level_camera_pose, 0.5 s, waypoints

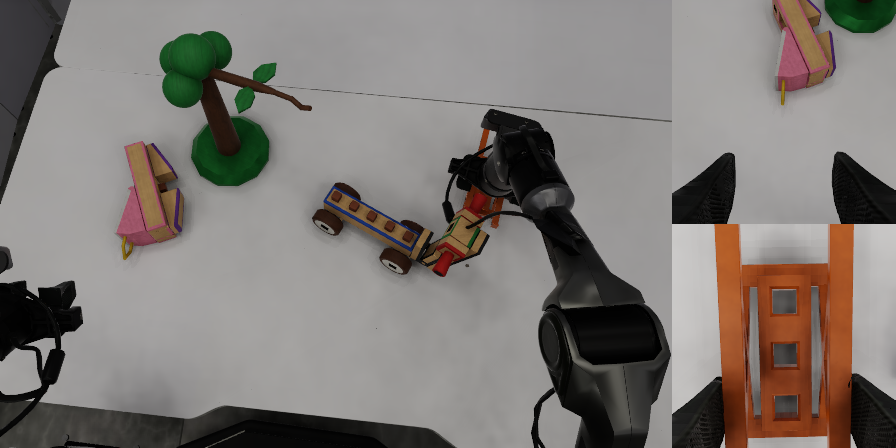R 248 814 368, 8 97 25, 95 1 -31, 58. L -338 618 146, 0 82 58, 100 1 -1, 49. Camera 870, 0 94 35, 100 0 0
R562704342508597525595501469058 L416655286500582558600501499049

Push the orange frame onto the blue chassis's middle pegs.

R561699342507596525595501469046 L416655286500582558600501499050
